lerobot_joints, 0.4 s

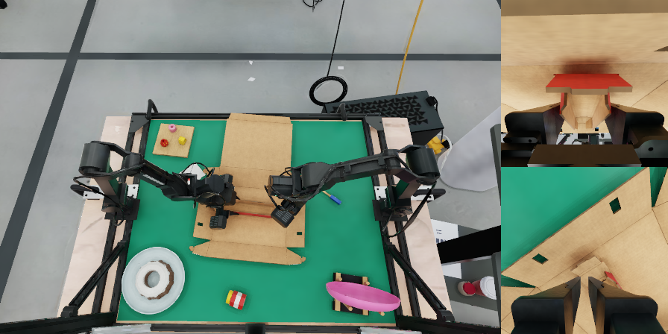R joints 1 104 71 -50 -3 40, -14 -115 70, -5 13 -99, -77 63 12, 7. L joints 3 103 35 23 5 6, 2 67 15, -6 -71 -71, 100 -10 1, 45. Camera -284 9 1012, 40 1 -91, 1 -100 -1
{"right_j1.pos": 0.7, "right_j2.pos": 103.6, "right_j3.pos": 70.8, "right_j4.pos": -50.1, "right_j5.pos": -3.2, "right_j6.pos": 40.3, "right_grip.pos": 9, "left_j1.pos": 3.1, "left_j2.pos": 102.9, "left_j3.pos": 34.9, "left_j4.pos": 23.3, "left_j5.pos": 5.0, "left_j6.pos": 6.4, "left_grip.pos": 56}

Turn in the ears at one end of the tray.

{"right_j1.pos": 0.8, "right_j2.pos": 96.8, "right_j3.pos": 62.1, "right_j4.pos": -44.0, "right_j5.pos": -3.3, "right_j6.pos": 57.8, "right_grip.pos": 9, "left_j1.pos": 3.1, "left_j2.pos": 103.1, "left_j3.pos": 34.8, "left_j4.pos": 23.3, "left_j5.pos": 5.1, "left_j6.pos": 6.5, "left_grip.pos": 50}
